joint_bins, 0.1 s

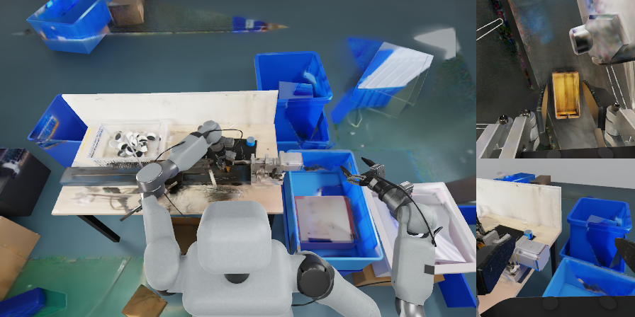R joints -115 36 108 113 68 -35 -42, 417 -446 388, 88 39 -26, 40 -92 -2, 100. L joints -21 -70 60 -55 -10 20 79, 603 71 58, -3 -15 -99, -97 23 0, 38. Camera -157 -23 1263, 56 2 -83, 0 -100 -3

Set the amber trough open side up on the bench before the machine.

128 128 128 128 128 128 128 255 128 128 128 128 128 127 128 62
